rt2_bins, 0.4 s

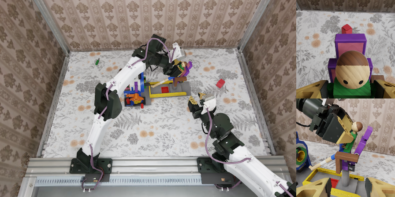R 255 -190 217, 94 33 -2, 33 -94 2, 36. L 428 -137 211, 6 -85 -53, -100 -8 1, 46. Camera -158 1 948, 49 3 -87, 0 -100 -3

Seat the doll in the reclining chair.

0 128 128 128 128 128 128 156 129 127 122 130 129 128 254
